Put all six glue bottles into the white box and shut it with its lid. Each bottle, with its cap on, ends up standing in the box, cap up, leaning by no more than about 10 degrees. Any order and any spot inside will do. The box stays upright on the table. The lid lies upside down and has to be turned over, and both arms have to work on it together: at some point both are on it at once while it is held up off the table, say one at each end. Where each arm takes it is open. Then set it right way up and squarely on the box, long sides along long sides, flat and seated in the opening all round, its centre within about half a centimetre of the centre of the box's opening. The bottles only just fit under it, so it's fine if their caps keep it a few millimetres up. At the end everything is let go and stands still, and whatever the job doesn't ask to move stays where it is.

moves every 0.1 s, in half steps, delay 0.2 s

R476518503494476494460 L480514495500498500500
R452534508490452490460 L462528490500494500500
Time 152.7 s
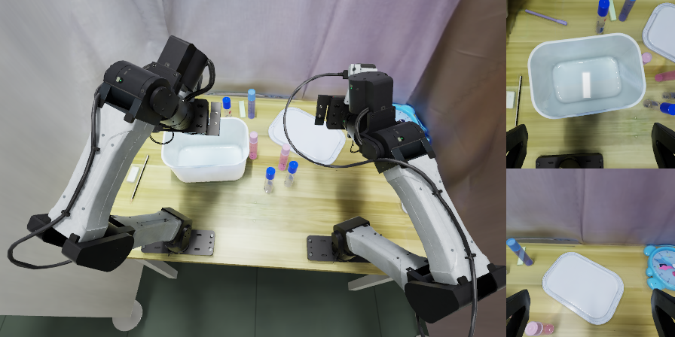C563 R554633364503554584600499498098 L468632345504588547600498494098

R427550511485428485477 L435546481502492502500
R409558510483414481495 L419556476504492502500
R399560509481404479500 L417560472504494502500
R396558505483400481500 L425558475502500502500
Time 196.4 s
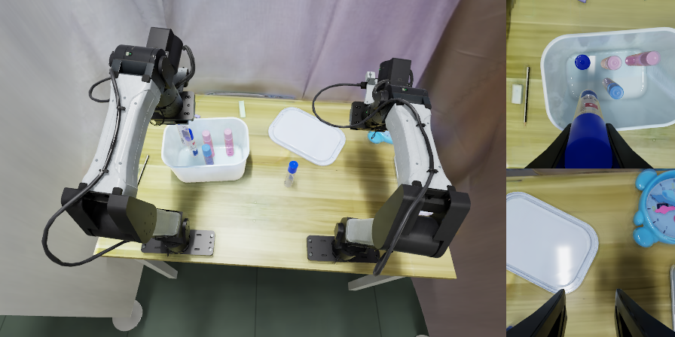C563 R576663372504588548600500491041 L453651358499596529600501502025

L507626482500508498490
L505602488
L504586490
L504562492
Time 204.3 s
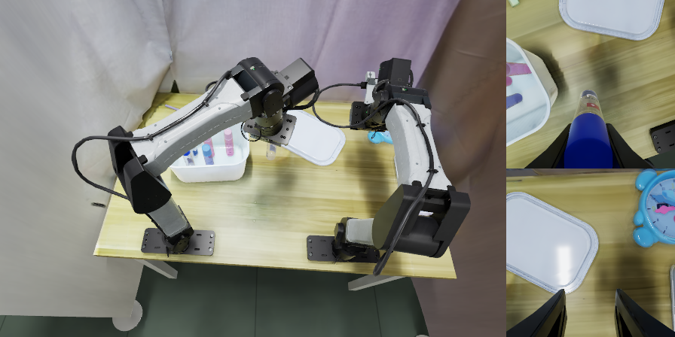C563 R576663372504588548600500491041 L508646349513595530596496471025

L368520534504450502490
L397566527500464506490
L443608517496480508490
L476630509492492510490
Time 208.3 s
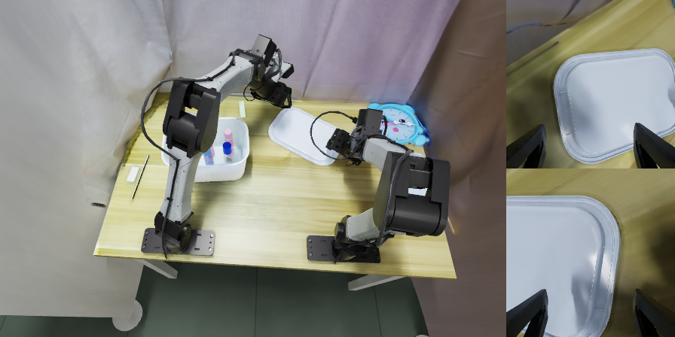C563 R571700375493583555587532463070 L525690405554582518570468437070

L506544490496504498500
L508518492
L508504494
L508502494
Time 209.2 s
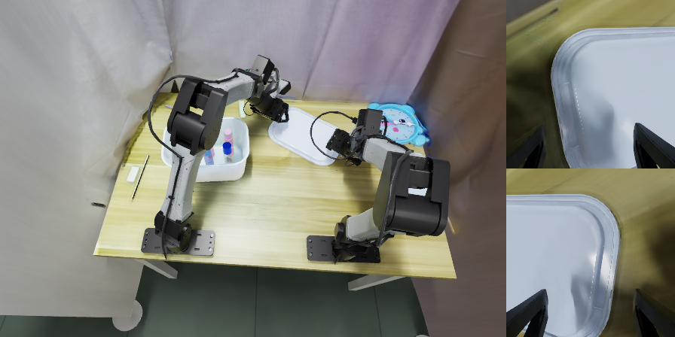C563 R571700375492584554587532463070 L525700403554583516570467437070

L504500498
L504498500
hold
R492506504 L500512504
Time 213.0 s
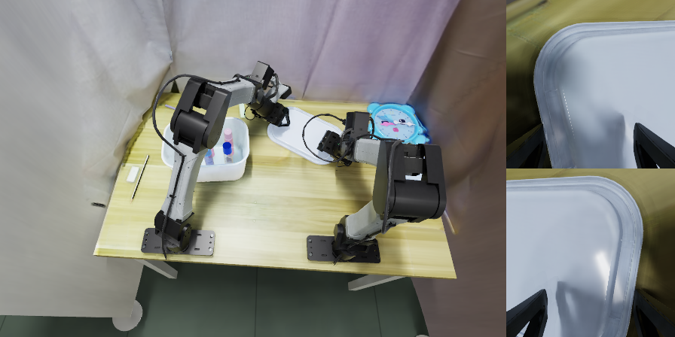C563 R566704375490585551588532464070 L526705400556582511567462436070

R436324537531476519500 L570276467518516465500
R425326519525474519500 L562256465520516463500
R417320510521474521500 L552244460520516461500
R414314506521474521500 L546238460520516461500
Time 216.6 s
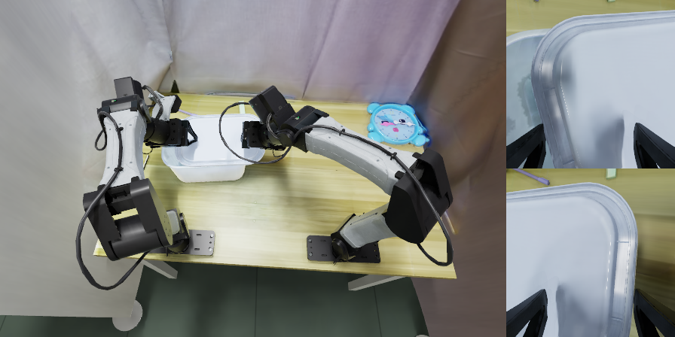C563 R502670361465583544594532515070 L455671360540583537591463483070

R528492509500484498500 L469494487508482504500
R542484506500486500500 L470460493510488510500
R554478502500488500500 L476422501513496519500
R542478500496502544475 L486378497519504529500
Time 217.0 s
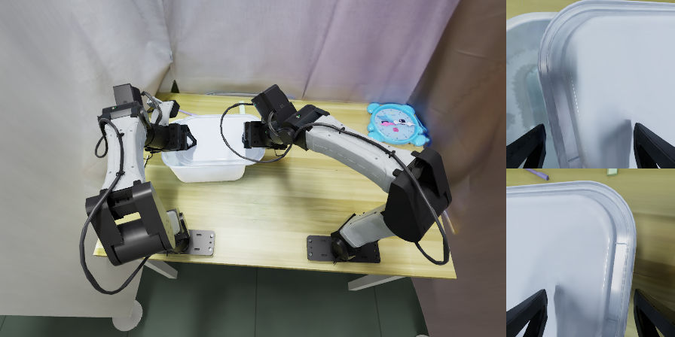C563 R505672362465584541594531517070 L453674356539585536592462490070

R524482501492514588475 L488352491522508537500
R514494491479512611488 L510372452522512543460
R505500474469502619500 L528400421522512547460
R498500466463484614500 L534426405520508545460
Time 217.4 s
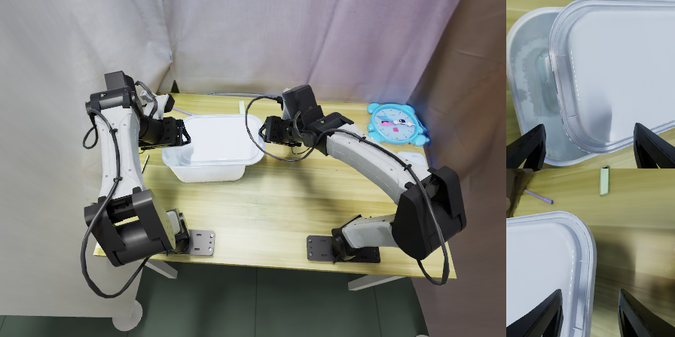C563 R512670368444567549580559511046 L452660351530590532595472488048

R496498460461472608500 L526436411520502541475
R498500460462456594500 L511446436521494531488
R502514454456446580500 L502452456521486523500
R506518454457436560500 L491456484523482513500
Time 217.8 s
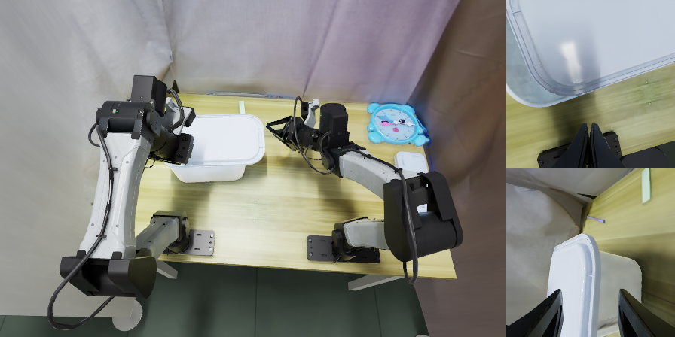C563 R514670370414525545534594512046 L462655333517595527596491474002

R510520454456430544500 L488458499524482505500
R488516457463436524500 L486460507526484501500
R463510466469446511500 L492460506524492499500
R447498476486454503500 L496460506524494497500
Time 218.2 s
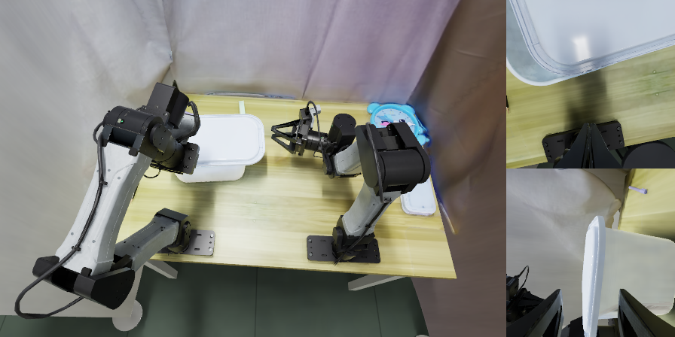C563 R515673367402503519503600503046 L461654330508596528598498478002

R437496483496460502500 L498460504524496497500
R458496490500472500500 L498470504518498497500
R482494497500484500500 L498480504512498499500
R498492502504492502500 L500492504
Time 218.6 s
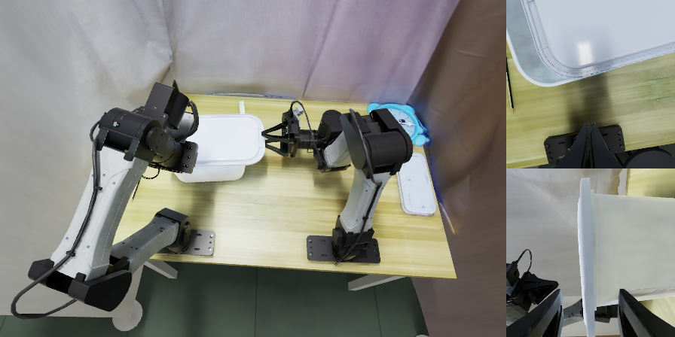C563 R505674364400502499502600496046 L461650330508593536598499480002

R500490504506494502500 L500498504
R500494504502494500500
R500492504502494500500
R500490502508496500500
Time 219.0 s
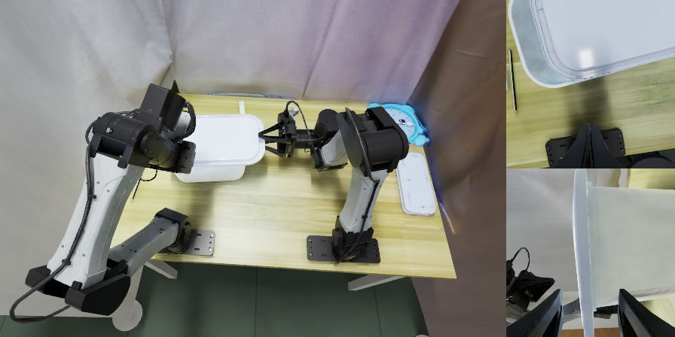C563 R505675364400501497502600494046 L460649330508592538598500481002

R502490500510498500500
R502492500508500500500
R502492500508500502500
R502490502
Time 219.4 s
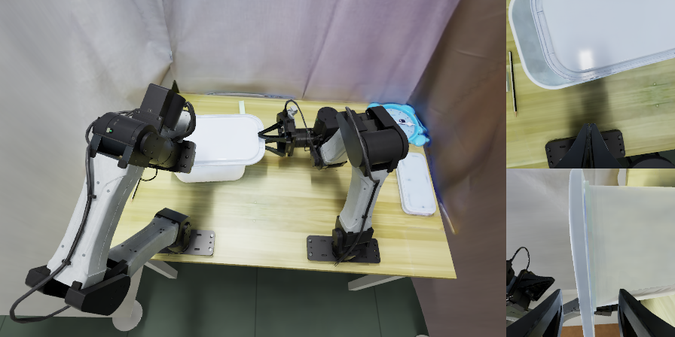C563 R505675363400502495502600495046 L460649330508592538598499481002

hold
R500502502494500500500
hold
hold
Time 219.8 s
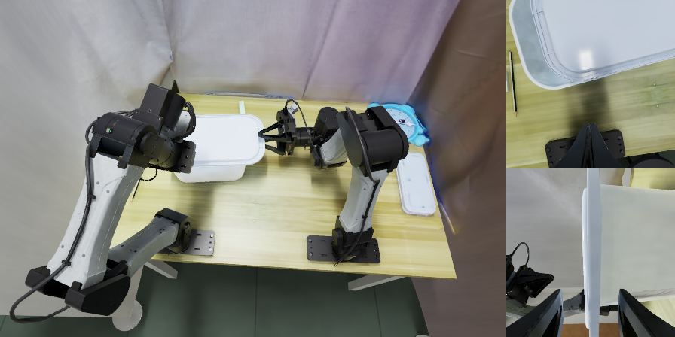C563 R505673363400501494501600499046 L460649330508592538598499481002

hold
hold
hold
R500502500500500500460
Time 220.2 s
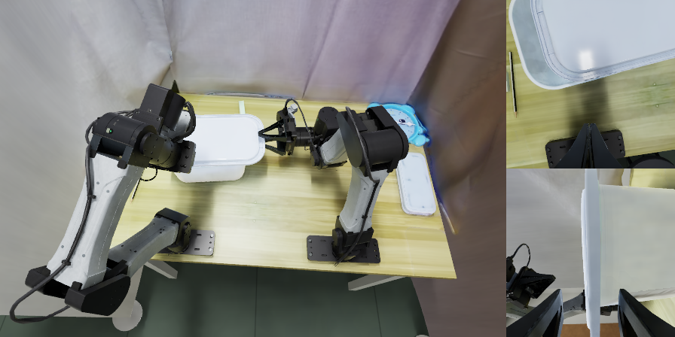C563 R505673364400501494501600497046 L460649330508592538598500481002

R500502500500500500460
R500504500500500500478
R500504500498500500494
R500504500498500500494
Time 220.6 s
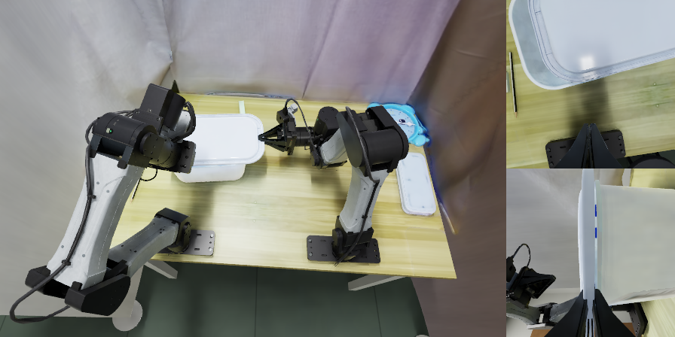C563 R505673364400501494501600498006 L460649330508592538598500481002

R500502500500500500494
R500486500500504500494
R500470500500506500494
R500440500502510500494
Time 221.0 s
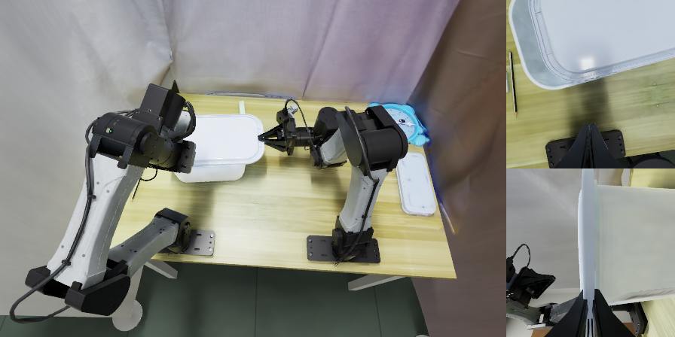C563 R505673364400501494501600497006 L460649330508592538598500481002

R500416500504512500494
R500388502526522501494
R496374504546532500494
R492372508580538496494
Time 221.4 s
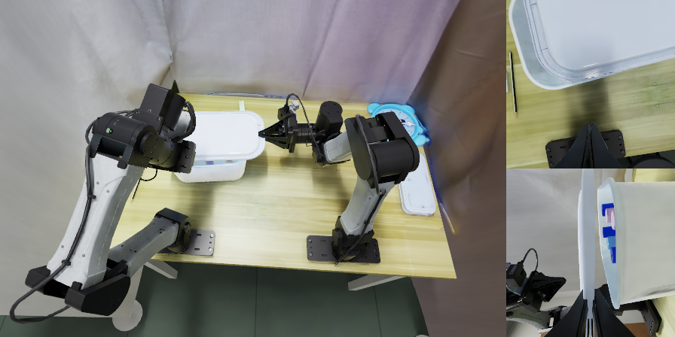C563 R505664363400502498502600491006 L460649330508592538598500481002

R489374512607542491494
R487386517635540484494
R487396519653536477494
R487420517668528468494
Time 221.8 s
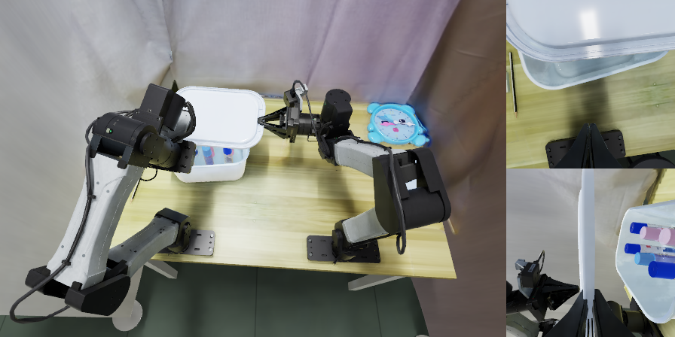C563 R503646362401504514508596527006 L460649330508592538598500481002

R487436515676522462494
R487456511682514458494
R486468507684508456494
R486480503682506454494
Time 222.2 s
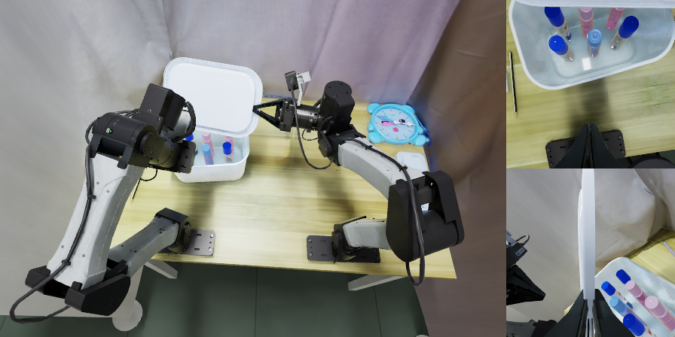C563 R501638364403504525524547585006 L460649330508592538598500481002

R484488501682504454494
R484504501678502456494
R484520501672498456494
R486554501658494461494
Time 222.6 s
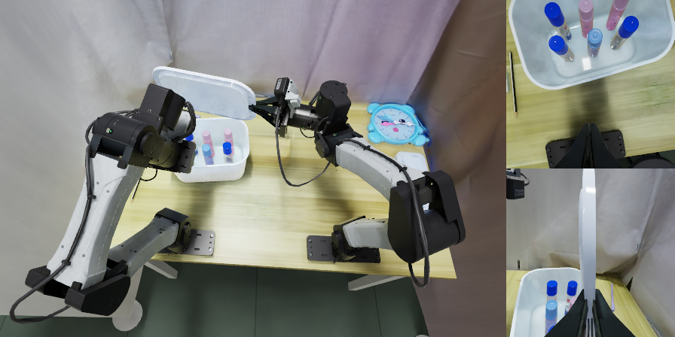C563 R498636363403501526524460589006 L460649330508592538598500481002

R486574499648486465494
R488598491621476471494
R491604486601468479494
R495602478573462487494
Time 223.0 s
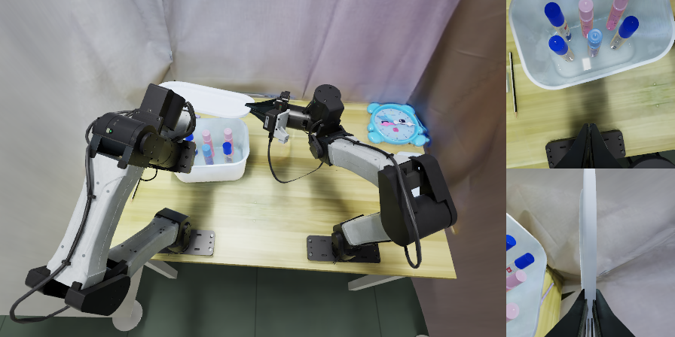C563 R495645365402499520508407536006 L460649330508592538598500481002

R501598478552460492494
R505584476530464495494
R505570478516468497494
R505544482508480498494
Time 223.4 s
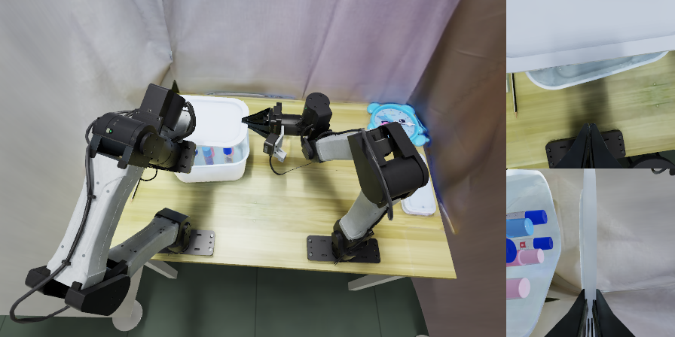C563 R494660364400500502500400506006 L460649330508592538598500481002

R505526488506488500494
R504508494506494500494
R504506496
R504504500
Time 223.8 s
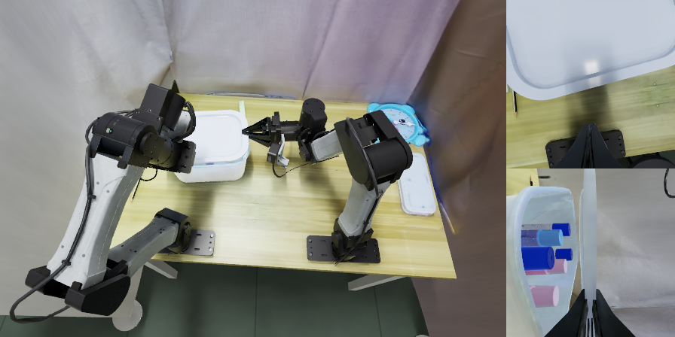C563 R494666361400500493500400503006 L460649330508592538598500481002

R504502500
R504502502
R504502502
R504500502
